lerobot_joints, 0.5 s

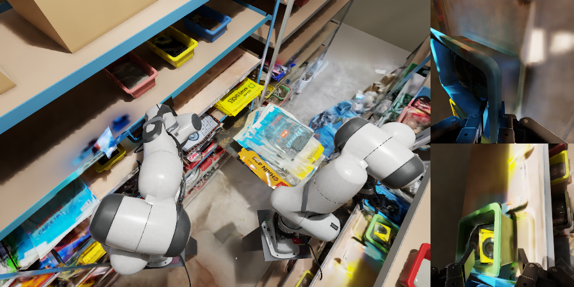R joints -38 16 -24 -141 -56 123 -143, 31 -733 123, -77 -19 -61, 45 51 -73, 60. L joints 36 -29 -56 -151 40 129 -8, 433 336 297, 25 76 -60, -47 -45 -76, 18. Camera -118 21 1198, 46 -2 -89, -6 -100 -1
{"right_j1.pos": -37.6, "right_j2.pos": 16.0, "right_j3.pos": -23.9, "right_j4.pos": -141.5, "right_j5.pos": -56.2, "right_j6.pos": 123.4, "right_j7.pos": -143.2, "right_grip.pos": 68, "left_j1.pos": 36.1, "left_j2.pos": -28.6, "left_j3.pos": -55.6, "left_j4.pos": -151.2, "left_j5.pos": 39.9, "left_j6.pos": 128.7, "left_j7.pos": -8.0, "left_grip.pos": 21}

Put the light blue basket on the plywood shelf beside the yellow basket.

{"right_j1.pos": -38.0, "right_j2.pos": 16.4, "right_j3.pos": -23.9, "right_j4.pos": -141.5, "right_j5.pos": -56.8, "right_j6.pos": 124.0, "right_j7.pos": -143.1, "right_grip.pos": 68, "left_j1.pos": 35.9, "left_j2.pos": -28.5, "left_j3.pos": -55.5, "left_j4.pos": -151.3, "left_j5.pos": 39.8, "left_j6.pos": 128.6, "left_j7.pos": -7.8, "left_grip.pos": 57}
